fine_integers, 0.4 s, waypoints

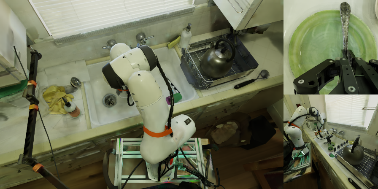R 495 196 -126, 24 -32 -91, -86 -51 -5, 8. Camera -174 107 1075, 45 0 -89, 0 -100 0
49534,19641,-12604,25300,-14653,5702,847

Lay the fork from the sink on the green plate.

49970,19844,-12938,25469,-14526,6102,43
